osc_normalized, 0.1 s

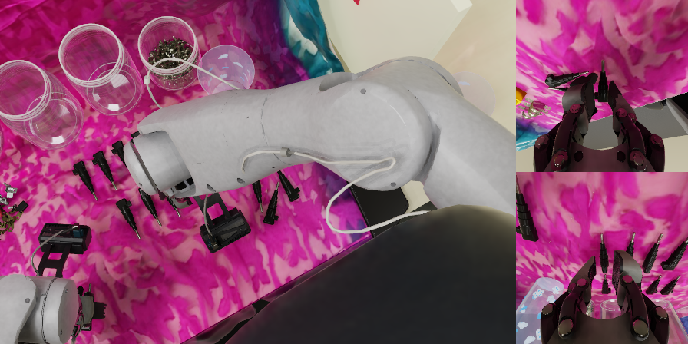R 405 29 34, 0 0 -100, 0 100 0, 22. L 315 262 37, -1 0 -100, -53 -85 0, 13. Camera 195 22 1050, 17 -10 -98, -49 -87 0

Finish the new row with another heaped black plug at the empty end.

[-0.035, -0.067, 0.040, 0.001, 0.006, -0.057, 0.62, 0.023, -0.007, 0.026, 0.007, -0.003, -0.100, 1.00]
